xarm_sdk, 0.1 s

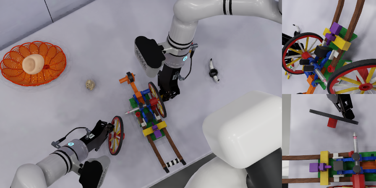R 311 -35 81, -21 29 -93, 96 -12 -26, 14. L 320 129 49, 23 -72 -66, -34 58 -74, 2. Camera 14 224 1205, 28 -17 -94, -53 -85 0
right.set_servo_cartesian([311.0, -34.6, 81.2, -164.6, -14.7, 78.6])
right.set_gripper_position(181)
left.set_servo_cartesian([319.8, 129.3, 48.7, -131.5, -6.3, -156.9])
left.set_gripper_position(29)

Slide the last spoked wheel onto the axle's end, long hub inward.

right.set_servo_cartesian([310.9, -34.9, 81.1, -164.6, -14.6, 78.6])
right.set_gripper_position(121)
left.set_servo_cartesian([330.9, 122.5, 48.3, -133.1, -20.5, -143.9])
left.set_gripper_position(0)
